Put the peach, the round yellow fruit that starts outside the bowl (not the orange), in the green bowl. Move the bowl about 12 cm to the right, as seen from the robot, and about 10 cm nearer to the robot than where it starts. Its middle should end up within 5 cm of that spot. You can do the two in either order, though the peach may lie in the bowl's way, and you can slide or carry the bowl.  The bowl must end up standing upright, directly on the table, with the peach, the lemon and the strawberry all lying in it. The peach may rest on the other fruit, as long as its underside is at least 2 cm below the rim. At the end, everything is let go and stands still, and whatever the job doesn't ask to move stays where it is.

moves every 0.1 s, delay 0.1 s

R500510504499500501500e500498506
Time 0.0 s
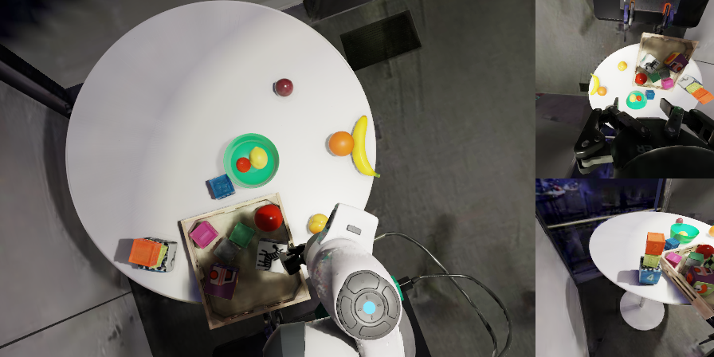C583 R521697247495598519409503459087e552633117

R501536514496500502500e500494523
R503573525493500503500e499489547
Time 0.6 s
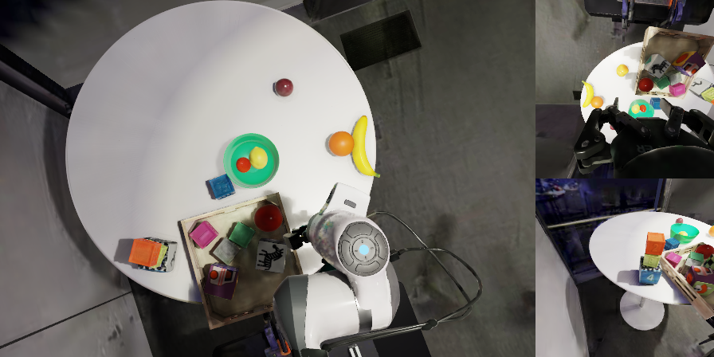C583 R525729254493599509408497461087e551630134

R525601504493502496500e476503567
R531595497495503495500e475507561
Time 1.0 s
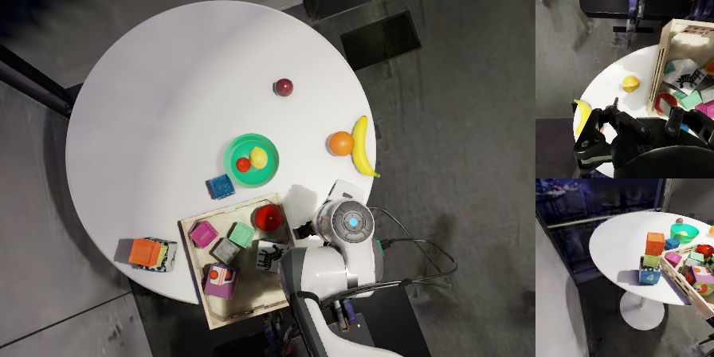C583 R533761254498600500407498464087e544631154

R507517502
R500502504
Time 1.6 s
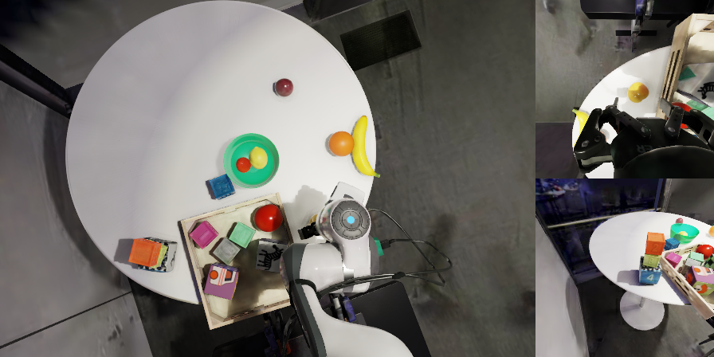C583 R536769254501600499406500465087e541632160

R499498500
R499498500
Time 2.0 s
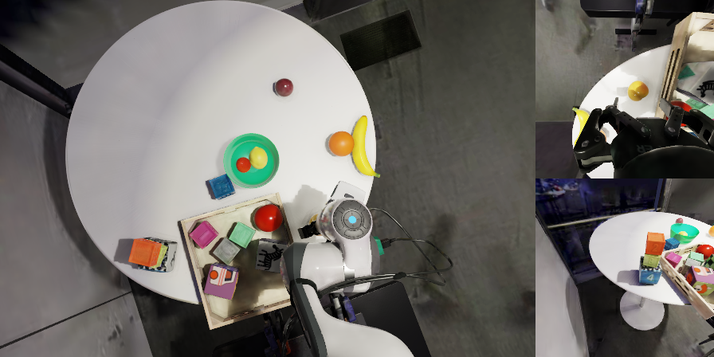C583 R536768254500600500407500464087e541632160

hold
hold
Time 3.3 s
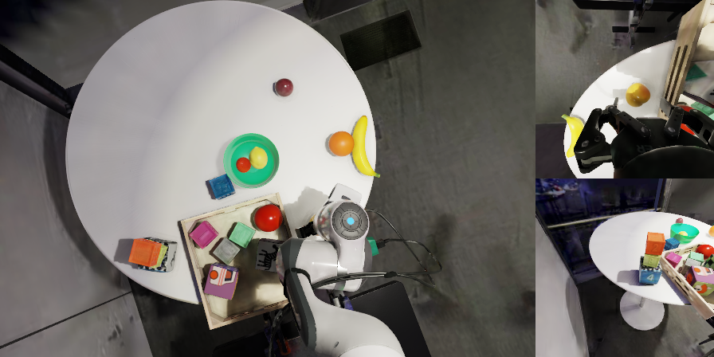C583 R535778254497600500406497465087e536634167

R502537505
R503527505
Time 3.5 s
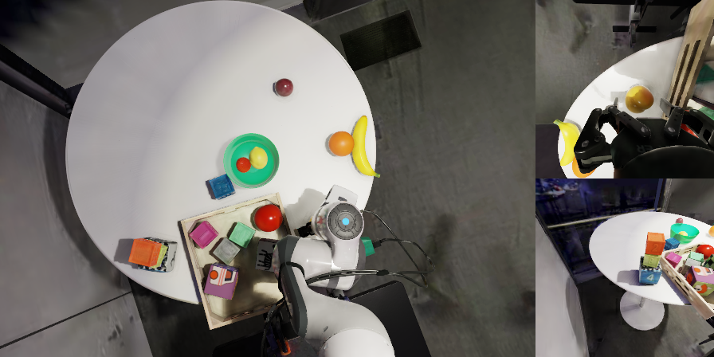C583 R534784254498600500406498465087e533636172

R504517506500499498460
R503510507501500499460
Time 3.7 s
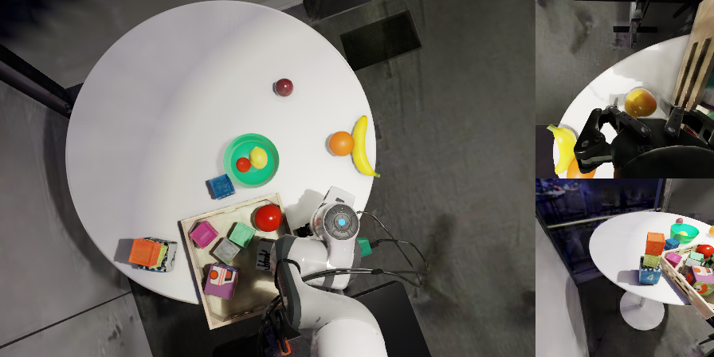C583 R534788253499600499407499464086e531638174

R503507507501500499460
R502506507500500500460
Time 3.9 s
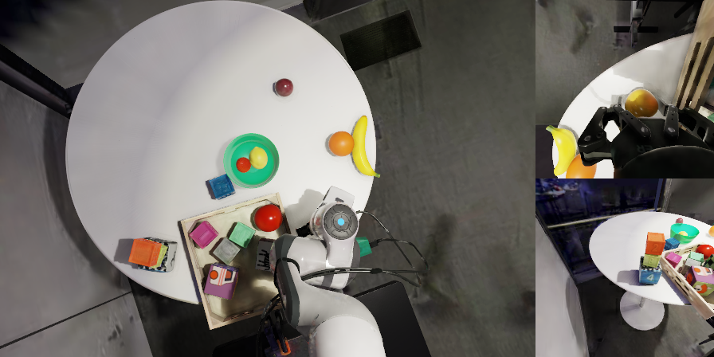C583 R534788253500600499407499464069e530638175

R502507506500500500460
R502508504500500499460
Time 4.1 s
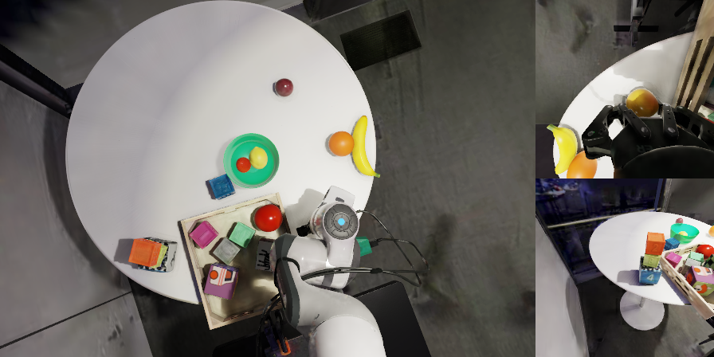C583 R534788254499600500407499464059e530638175

R503497503500500499460
R502486502500500499460
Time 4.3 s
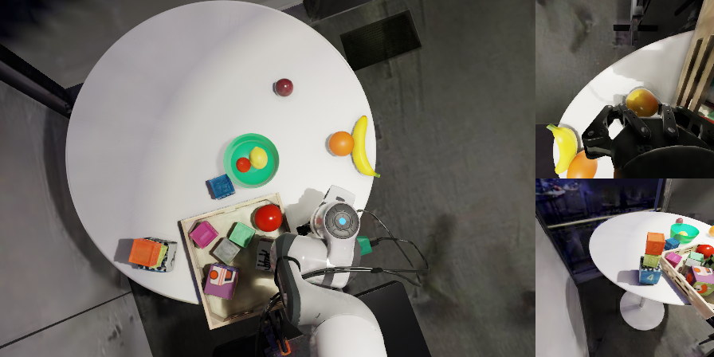C583 R534788255499600500406499465059e530638175

R502464502
R501441501
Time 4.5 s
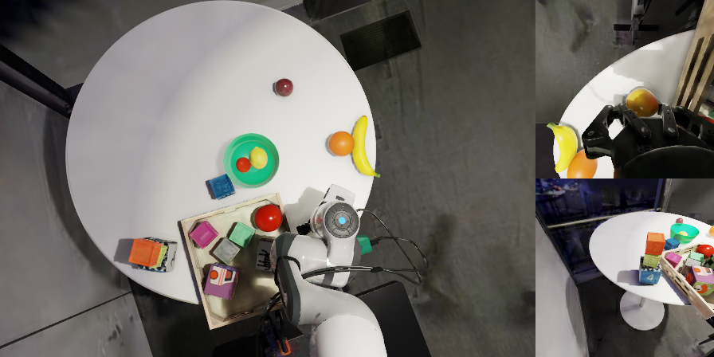C583 R535788255500600500407500464059e531638175

R490425505
R479418508
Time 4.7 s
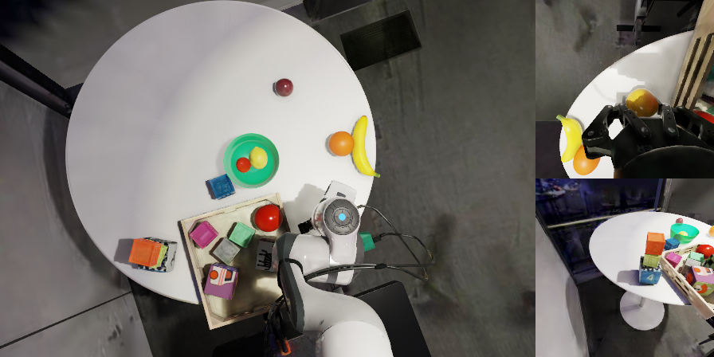C583 R535781257501600501407501463059e533636172

R469433512
R465453515
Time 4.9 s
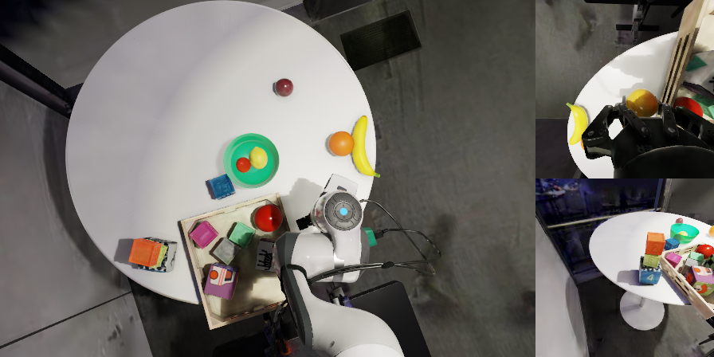C583 R532770260500600501407500463059e537634166

R465470518
R475485513497501498490
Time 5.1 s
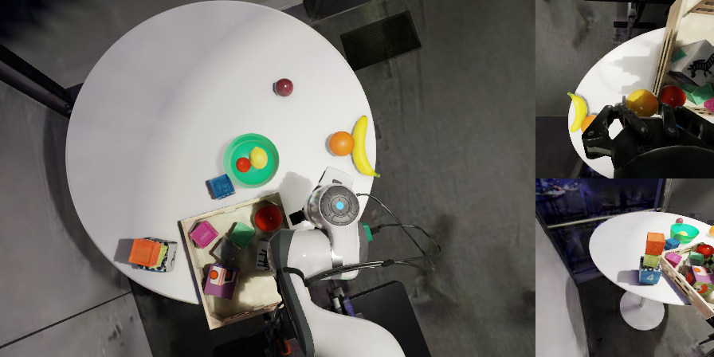C583 R527762263498600502407499463059e538633163

R473493516497502497490
R471498521497502498490
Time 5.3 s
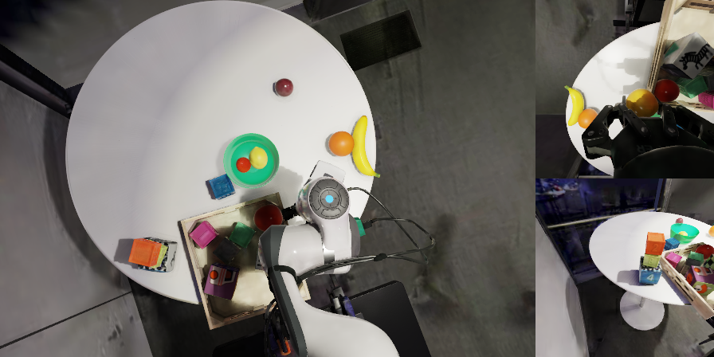C583 R522760266498600502407499462059e537633163

R465500526497503498490
R472500521497503498490
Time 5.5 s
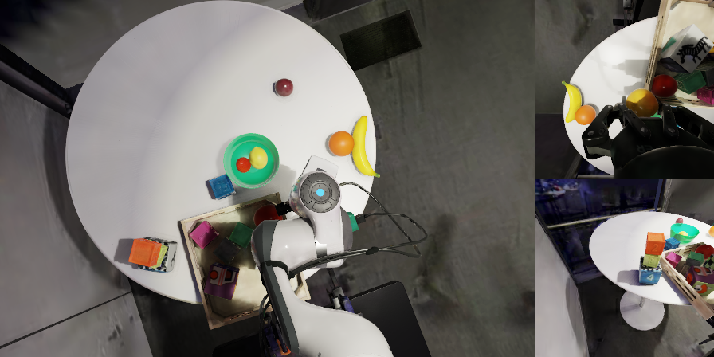C583 R518760269498600502407499462059e534634166

R470501523497502498490
R469501524497502498490
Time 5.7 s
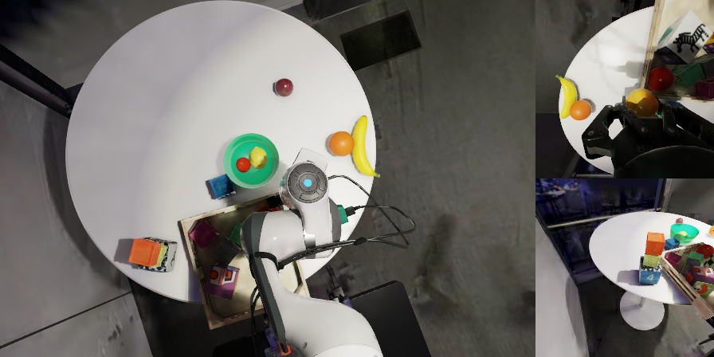C583 R513760273499600502407500462059e531635169

R465501527497503499490
R472500522497503498490
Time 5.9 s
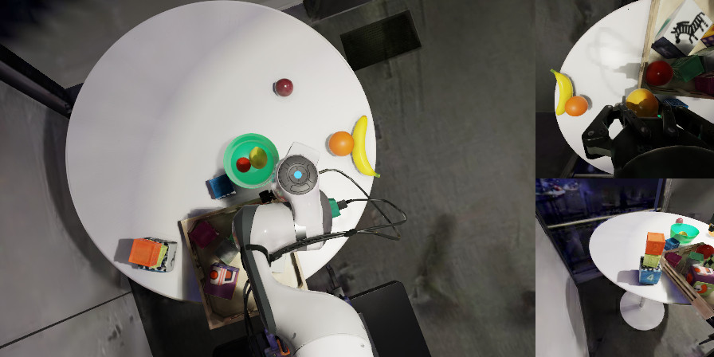C583 R509760276498600502408499462059e528637172

R472501522497503498490
R474500521498503498490
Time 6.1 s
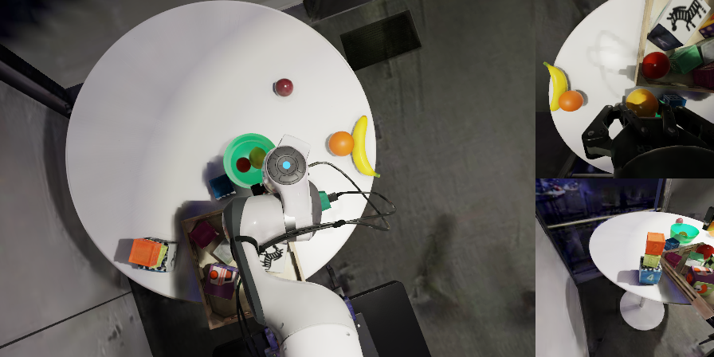C583 R504761280498600502407499462059e525639175

R475499520498503499490
R477499517498503498490
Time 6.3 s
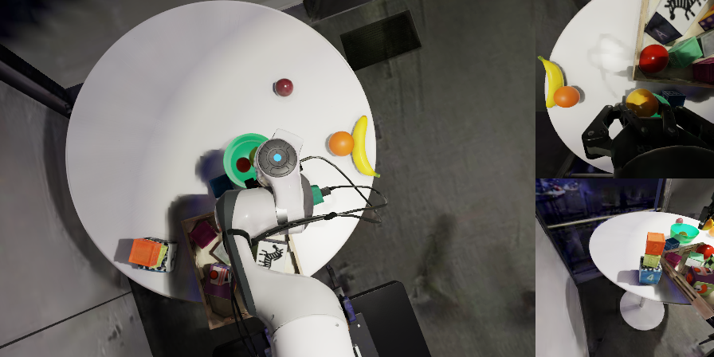C583 R501761283499600502407499462059e523641178

R480498514498503498490
R485498509498502498490
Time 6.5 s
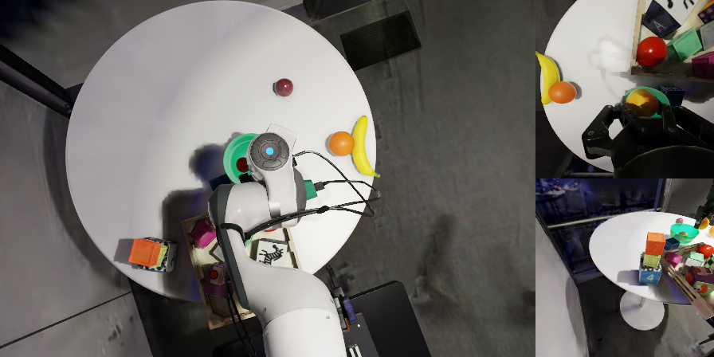C583 R498762286499600502407499462059e521643180

R488497507498502499490
R490496505498503499490
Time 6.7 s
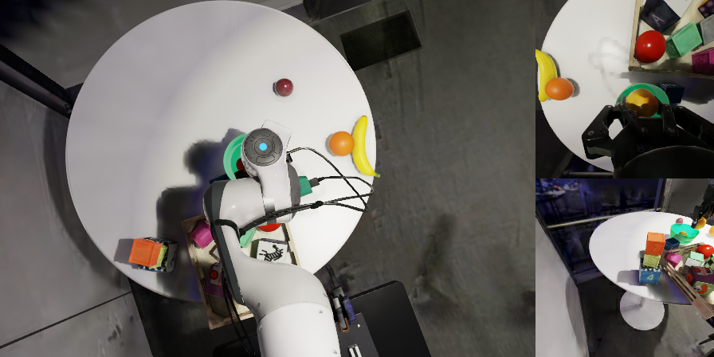C583 R495762288499600502408500462059e519644181

R491496504498503499490
R491496504498503499490
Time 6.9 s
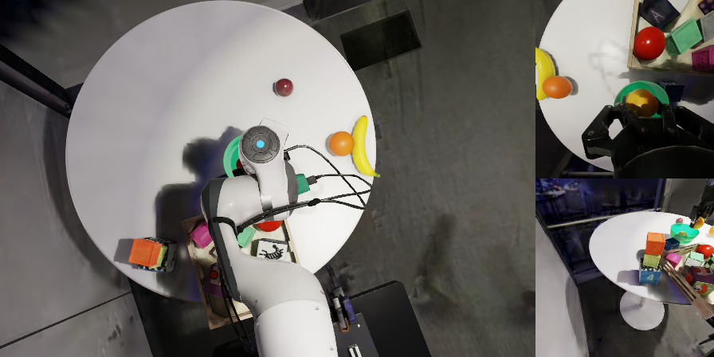C583 R494762289499600502407499462059e519645182

R490496504498503499490
R490496504498503498490
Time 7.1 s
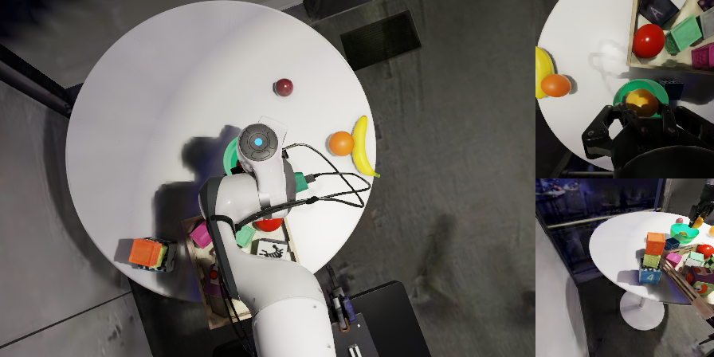C583 R493762290499600502407499462059e518646183

R492496502498503498490
R495496500498502498490
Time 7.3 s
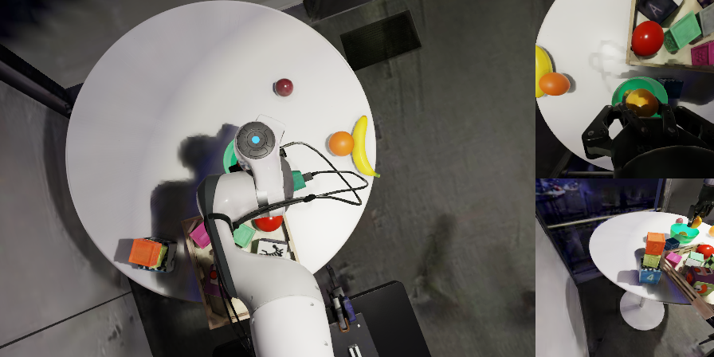C583 R492762291499600502407499462059e517646184

R497496499498502499490
R498495498498503499490
